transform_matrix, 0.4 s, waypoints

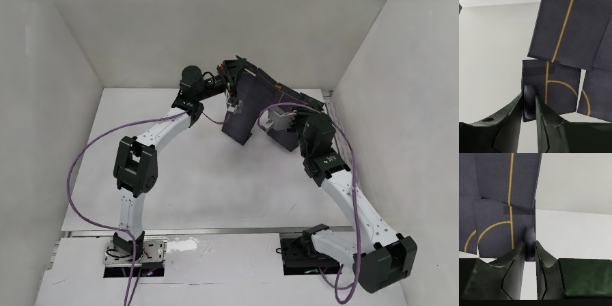R 377 -281 357, 99 -5 -14, 14 -6 99, 12. L 514 -70 390, 31 -94 16, 18 -11 -98, 13. Camera -133 8 955, 49 -4 -87, -3 -100 3
right matrix: 0.058 0.139 0.989 0.377 0.997 -0.057 -0.050 -0.281 0.049 0.989 -0.142 0.357; gripper: 0.012
left matrix: -0.934 0.185 0.305 0.514 -0.329 -0.111 -0.938 -0.070 -0.139 -0.976 0.165 0.390; gripper: 0.013

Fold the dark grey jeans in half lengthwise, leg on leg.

right matrix: 0.017 0.057 0.998 0.406 1.000 -0.022 -0.016 -0.295 0.021 0.998 -0.058 0.421; gripper: 0.000
left matrix: -0.937 0.161 0.309 0.551 -0.329 -0.117 -0.937 -0.099 -0.114 -0.980 0.163 0.403; gripper: 0.000
